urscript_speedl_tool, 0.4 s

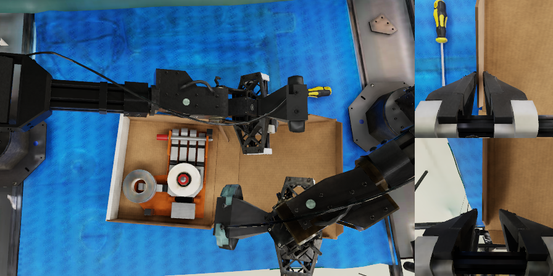R 161 587 -44, 27 96 -12, 12 9 99, 25. L 138 651 176, 59 80 9, 1 10 -99, 2. Camera 771, 0 98 21, 100 0 0

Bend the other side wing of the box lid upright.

speedl(in_tool([-0.121, 0.040, -0.009, -0.13, 0.09, -0.03]), a=5) # right
rq_move(255) # right
speedl(in_tool([0.000, 0.000, 0.000, 0.00, 0.00, 0.00]), a=5) # left
rq_move(255) # left
